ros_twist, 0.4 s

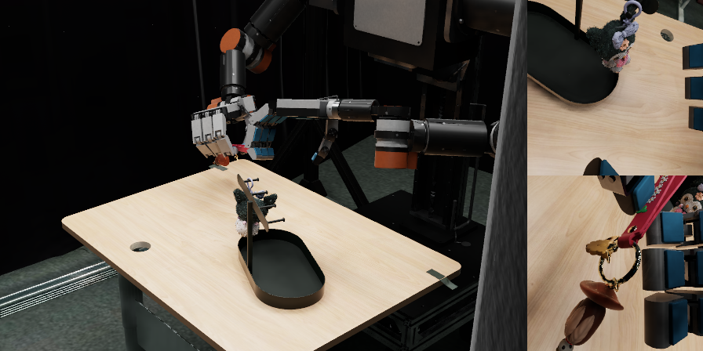R 441 -174 124, 8 49 -87, -100 6 -5, 0, tips -100 -74 129, -82 -86 115, -51 -88 93, -26 -103 86. L 438 49 191, 27 15 -95, 68 -73 8, 86, tips -102 52 142, -126 158 144, -95 170 143, -64 181 139. Camera 1582 1262 917, -59 -69 -42, -76 65 0

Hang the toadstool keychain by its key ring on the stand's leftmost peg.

right_twist: {linear: {x: -0.021, y: 0.026, z: 0.046}, angular: {x: 0.28, y: -0.03, z: -0.10}}
right_gripper: {position: 0.000}
right_thumb: {thumb_x: 0.000, thumb_y: 0.000, thumb_z: 0.000}
right_index: {index_x: 0.000, index_y: 0.000, index_z: 0.000}
right_middle: {middle_x: 0.000, middle_y: 0.000, middle_z: 0.000}
right_ring: {ring_x: 0.000, ring_y: 0.000, ring_z: 0.000}
left_twist: {linear: {x: -0.021, y: 0.001, z: 0.025}, angular: {x: -0.28, y: 0.20, z: 0.08}}
left_gripper: {position: 0.089}
left_thumb: {thumb_x: 0.000, thumb_y: 0.000, thumb_z: 0.000}
left_index: {index_x: -0.001, index_y: 0.002, index_z: 0.000}
left_middle: {middle_x: 0.000, middle_y: 0.000, middle_z: 0.000}
left_ring: {ring_x: 0.000, ring_y: 0.000, ring_z: 0.000}
